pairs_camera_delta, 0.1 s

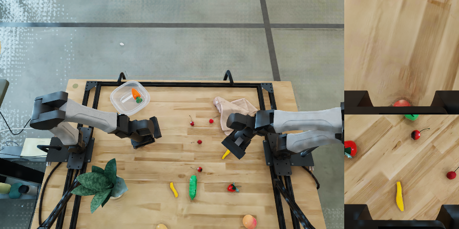R 278 132 995, -31 59 74, -70 -67 24, 35. L -149 136 1056, 34 31 89, 26 88 -41, 28. Camera 1035, -1 -42 -91

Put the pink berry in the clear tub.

R: position x=+0 y=+0 z=+0 rotation rx=+0.0 ry=+0.1 rz=+0.0 grip=-1 | L: position x=-8 y=-23 z=-22 rotation rx=+0.8 ry=+4.6 rz=-4.3 grip=-28
